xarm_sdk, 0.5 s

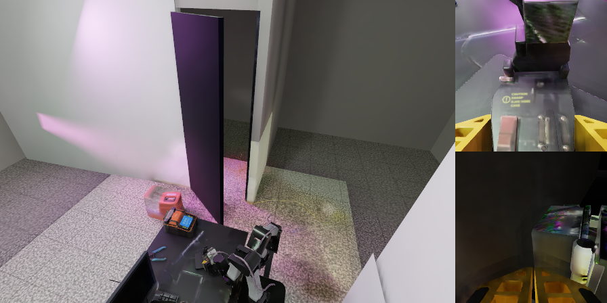R 187 -99 22, 82 -22 -53, 52 -11 85, 0. L 349 66 164, 75 -47 -46, -53 -85 0, 55. Camera -4 747 1519, 26 -77 -58, -95 -32 0
right.set_servo_cartesian([186.8, -98.6, 21.6, 121.9, 1.5, 76.2])
right.set_gripper_position(0)
left.set_servo_cartesian([349.3, 66.3, 163.9, 179.5, -62.6, -31.5])
left.set_gripper_position(499)

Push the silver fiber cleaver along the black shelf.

right.set_servo_cartesian([175.1, -95.5, 22.1, 122.3, 0.7, 76.9])
right.set_gripper_position(362)
left.set_servo_cartesian([349.5, 66.2, 163.9, 179.5, -62.5, -31.3])
left.set_gripper_position(130)
